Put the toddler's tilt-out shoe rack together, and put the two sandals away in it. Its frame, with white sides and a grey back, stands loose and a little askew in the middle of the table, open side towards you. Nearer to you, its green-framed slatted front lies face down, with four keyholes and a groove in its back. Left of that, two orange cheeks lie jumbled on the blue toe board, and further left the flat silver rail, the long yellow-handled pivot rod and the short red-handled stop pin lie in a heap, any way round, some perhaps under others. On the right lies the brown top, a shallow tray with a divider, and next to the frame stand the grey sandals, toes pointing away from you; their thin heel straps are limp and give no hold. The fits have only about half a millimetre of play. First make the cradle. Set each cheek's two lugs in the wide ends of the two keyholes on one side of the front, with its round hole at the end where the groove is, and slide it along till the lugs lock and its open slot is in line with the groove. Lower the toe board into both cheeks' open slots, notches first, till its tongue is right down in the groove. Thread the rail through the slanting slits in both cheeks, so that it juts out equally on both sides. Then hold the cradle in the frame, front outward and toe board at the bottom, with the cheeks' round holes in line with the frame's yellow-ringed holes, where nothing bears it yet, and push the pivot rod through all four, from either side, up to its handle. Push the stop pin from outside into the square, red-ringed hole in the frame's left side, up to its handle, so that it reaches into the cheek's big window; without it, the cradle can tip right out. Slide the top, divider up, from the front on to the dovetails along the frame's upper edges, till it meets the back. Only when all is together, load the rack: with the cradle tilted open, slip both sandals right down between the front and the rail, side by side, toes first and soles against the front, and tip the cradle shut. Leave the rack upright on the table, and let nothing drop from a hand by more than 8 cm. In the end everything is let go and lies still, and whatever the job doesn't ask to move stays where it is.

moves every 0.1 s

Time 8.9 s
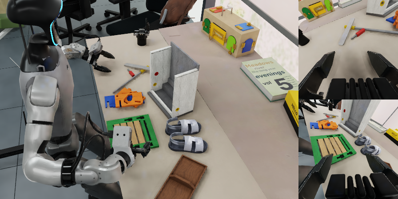C541 R490672394534537587594476474080e429654357 L458685519592540499490520402080e387655486

R501494506501499508460 L500486499501501500500
R501488512502498516460 L501471498
R501482518504497521463 L504470493505507500500
R500482519504497523482 L507479488508512500500
R500483519504497524493 L507491485511517502500
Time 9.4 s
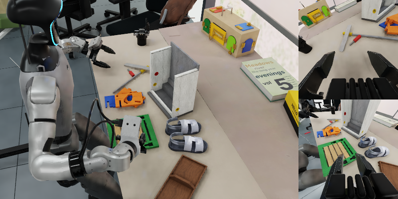C541 R491666399522542588597499476028e436650355 L459677516591541492480525405080e385652488

R500484518504497525500 L507496483513519502500
R499484518504497525500 L507500482513519503500
R499485517504497525500 L506502482513519503500
R499485516504497525500 L505502482513519503500
R500485515503498526500 L505502482513519503500
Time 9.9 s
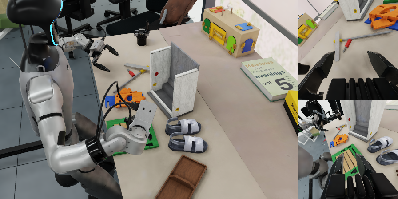C541 R492658408503541591593533483028e449644356 L462677508584548475454541422080e388650492

R500485515503498526500 L506502482513519503500
R500485515503498525500 L506502483513519503500
R500485515503498525500 L506501482513519503500
R500484516503498525500 L506501482513519503500
R501484516503497525500 L506501482513520503500
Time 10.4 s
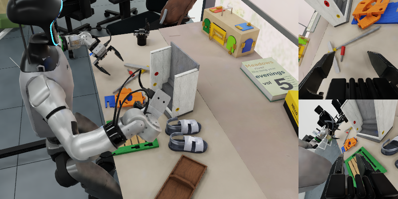C541 R493650415485535592576564488028e461638362 L465678500573558463432552448080e392648496

R501483516503497525500e522480516 L506502482513520503500
R502484515503498525500e521479517 L505502482513520503500
R501483515503498526500 L505502482513519503500
R501490510503499517500 L505502482513519503500
R501495504501500508500 L505502482513519503500
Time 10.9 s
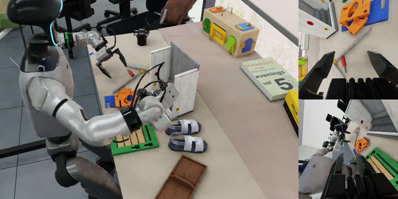C541 R494644421472525593553585493028e469631369 L468678492558569456419556481080e398646501

R501498500 L505502483513519503500
R501497501 L505502483513519503500
R502496501e500489498 L505502484513519503500
R501496501e500488498 L504503484513519503500
R500496501 L504503484514519503500
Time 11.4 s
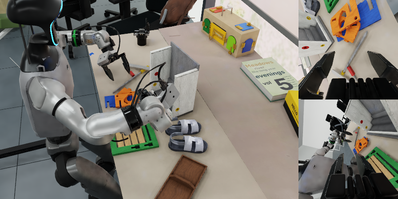C541 R494644421472525593552585493028e469629369 L471678485542579456417553516080e407644504

R500498501 L504503484514519504500
L504503485514519504500
L504504485513519504500
L503504485513518504500
L504504485513518504500
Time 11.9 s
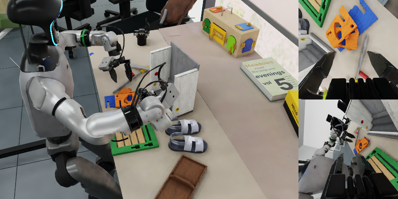C541 R494644421472524593552585493028e469629369 L473678478528588461424545547080e417644505

Re500492499 L504503485513518504500e527492500
Re500492499 L505503485513519503500e529489499
L503504487514518504500
R500502501 L504505486514518504500
L505503486513518504500
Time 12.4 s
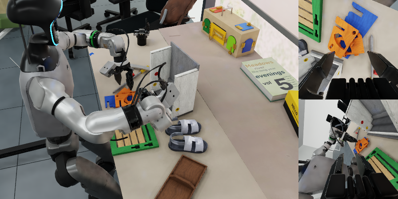C541 R494643421472524593552585493028e469627368 L476679469513596475443528577080e431641503

L506503488514518503500e530490491
L507502488514518503500e530486490
L506503488514518504500
L505503488512517504500
L506501491511514502500
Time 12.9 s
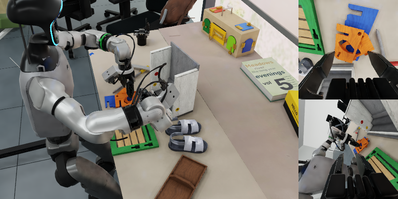C541 R494644421472524593552585493028e469627368 L478680463504599489464512593080e443639497

L506500494510511501500e519486490
L505499497506507500500e513484495
L504500497505506501500
Re499494499 L503500495505506501500
Re499494499 L506497492505508501500
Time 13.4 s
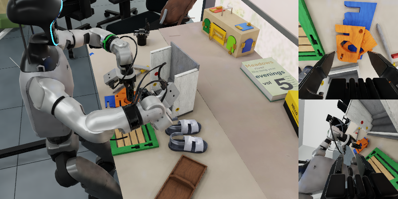C541 R495643421473525593553585493028e469626368 L480681461501600501479499598080e450635494

L506496493506508500500e514484489
L506496495505506500500e512481492
L503498498502503500500
hold
L503497498
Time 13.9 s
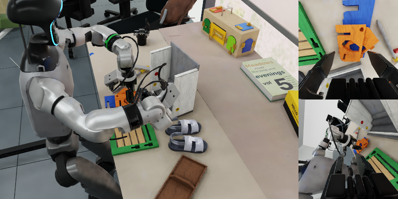C541 R494644421472524593552585493028e469625368 L480681460500600506486494599080e453631491

L503496499
L504496499
L503497499
L503498500
L501499499
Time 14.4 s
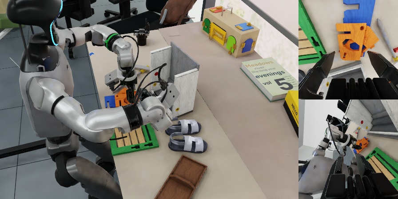C541 R494644421472524593552585493028e469625368 L481680459501600506486495599080e453630491

L501499500
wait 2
L501505500
L501510500501500500500
L501513502
L500509502e502493499
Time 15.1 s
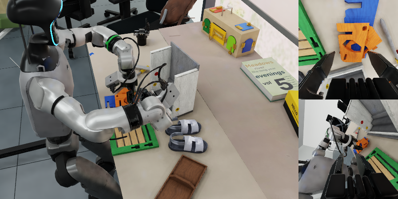C541 R494644421472524593552585493028e469625368 L481682459501600505486495599080e453631490

L500508502e502490499
L499509503
L498512502
L500511503
L501510503
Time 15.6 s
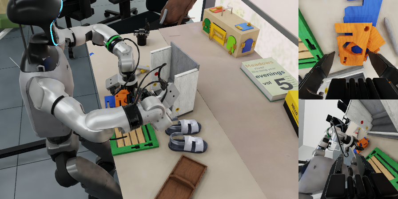C541 R494644421472524593552585493028e469625368 L481686459501600505486495599080e454629490

L500507502e501496499
L500504501e502495499
L499503502
L499502502
L499501502
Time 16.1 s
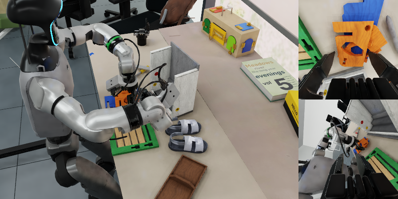C541 R494644421472524593552585493028e469625368 L482687459501600506486494599080e454629490

L499501502
hold
hold
hold
L500501500501499499460
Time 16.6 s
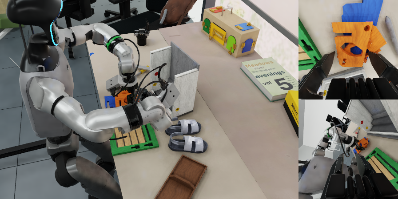C541 R494644421472524593552585493028e469625368 L481687460501600506486494599073e454628490

L500500500501499500460
L500500500500500500460
L500500500500500500460
L501500500500500500460
L501488499500500499490
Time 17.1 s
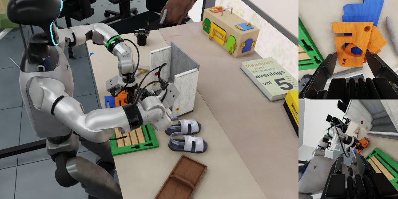C541 R494644421472524593552585493028e469625368 L482687460502600507485493599066e454628490

L501475497
L502463485498502492490
L502460473496504486490
L503459465495505482490
L504458463495505480490e503473492
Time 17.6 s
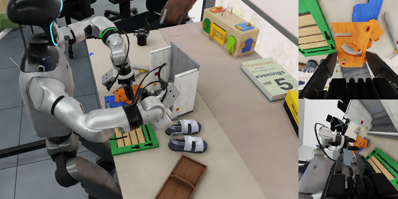C541 R494644421472524593552585493028e469625368 L483671451519598504490498599066e454621490

L505457463495505479490e505470488
L503460464495505480490
L502464464495504481490
L505460463495504479490
L505472477496502486490e502482486
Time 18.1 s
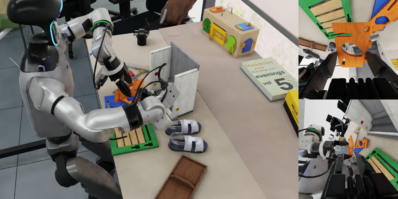C541 R494644421472524593552585493028e469625368 L484655437546589496499505600066e457611483

L503486490498500493490e499488494
L501498500
hold
hold
hold
